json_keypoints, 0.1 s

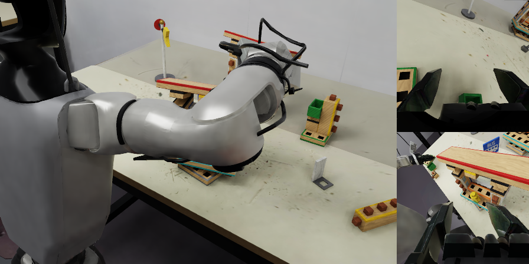R 238 -164 220, 27 73 -62, 72 -58 -37, 50. L 258 329 63, 87 -13 -47, 2 -95 31, 80. Camera -253 -467 541, 67 49 -55, 59 -81 0
{"right": {"points": [205.6, -252.2, 294.8, 213.1, -144.0, 232.7, 263.6, -184.7, 207.1]}, "left": {"points": [153.6, 345.3, 119.4, 259.2, 281.8, 78.1, 257.1, 376.9, 47.3]}}

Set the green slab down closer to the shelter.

{"right": {"points": [205.9, -252.4, 294.6, 213.1, -143.9, 232.8, 264.1, -184.9, 206.9]}, "left": {"points": [117.1, 378.2, 111.0, 229.6, 338.1, 59.2, 213.6, 437.3, 46.6]}}
